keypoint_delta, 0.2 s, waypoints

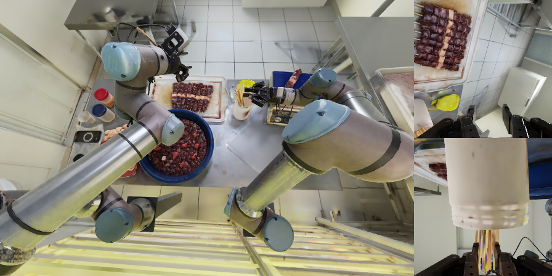R 178 595 416, -99 -2 12, -12 -5 -99, 26. L -88 444 459, 37 64 67, -23 -64 74, 44. Camera 812, -2 95 30, 100 2 0

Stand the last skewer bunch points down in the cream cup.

R500500500502500514498499486 L500500500501503496499498503
